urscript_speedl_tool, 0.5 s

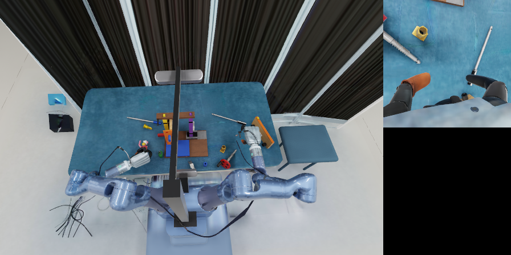R 289 1063 520, -30 88 36, -5 -39 92, 51, tips 1 95 120, -9 137 137, -13 79 74, -29 85 66, -47 88 59. L -305 1159 464, -12 63 77, 99 1 15, 33, tips -2 100 115, 14 132 135, 23 76 91, 36 82 76, 55 87 71. Camera 1265, -1 88 48, 100 1 0

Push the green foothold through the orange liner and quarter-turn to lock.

speedl(in_tool([0.000, 0.000, 0.000, 0.00, 0.00, 0.00]), a=5) # right
rq_move(122) # right
set_thumb([0.000, 0.000, 0.000]) # right
set_index([0.000, 0.000, 0.000]) # right
set_middle([0.000, 0.000, 0.000]) # right
set_ring([0.000, 0.000, 0.000]) # right
set_little([0.000, 0.000, 0.000]) # right
speedl(in_tool([0.001, 0.000, -0.003, -0.01, 0.00, 0.00]), a=5) # left
rq_move(157) # left
set_thumb([0.000, 0.000, 0.000]) # left
set_index([0.000, 0.000, 0.000]) # left
set_middle([0.000, 0.000, 0.000]) # left
set_ring([0.000, 0.000, 0.000]) # left
set_little([0.000, 0.000, 0.000]) # left
